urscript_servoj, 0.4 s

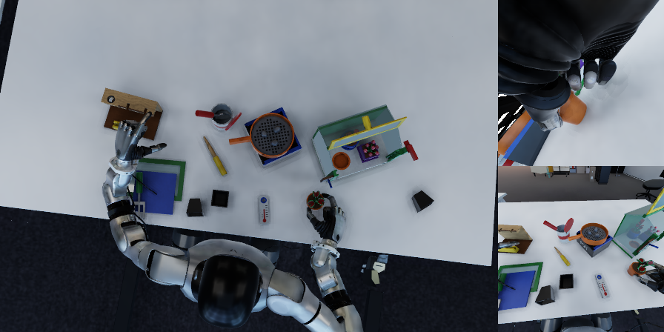R joints 46 -67 4 -43 24 15 -35, 226 -189 31, 53 68 -50, -81 59 -6, 45, tips -14 -68 136, -15 -127 133, 0 -81 80, 14 -82 76, 29 -85 72. L joints -4 37 16 33 13 -58 7, 322 254 145, 66 -73 -16, 52 29 80, 88, tips -18 36 135, -21 148 127, -1 80 80, 14 84 74, 31 84 74. Camera 85 -33 1461, 14 3 -99, 20 -98 0
servoj([0.7963, -1.1751, 0.0613, -0.7432, 0.4201, 0.2562, -0.6086]) # right
rq_move(130) # right
set_thumb([-0.014, -0.068, 0.136]) # right
set_index([-0.015, -0.127, 0.133]) # right
set_middle([0.000, -0.081, 0.080]) # right
set_ring([0.014, -0.082, 0.076]) # right
set_little([0.029, -0.085, 0.072]) # right
servoj([-0.0777, 0.6414, 0.2833, 0.5717, 0.2318, -1.0126, 0.1223]) # left
rq_move(0) # left
set_thumb([-0.018, 0.036, 0.135]) # left
set_index([-0.021, 0.148, 0.127]) # left
set_middle([-0.001, 0.080, 0.080]) # left
set_ring([0.014, 0.084, 0.074]) # left
set_little([0.031, 0.084, 0.074]) # left

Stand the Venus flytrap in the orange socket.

servoj([1.1176, -1.1274, -0.2749, -0.8028, 0.5075, 0.0707, -0.5041]) # right
rq_move(255) # right
servoj([0.0244, 0.6123, 0.3576, 0.4739, 0.3438, -0.9907, 0.2186]) # left
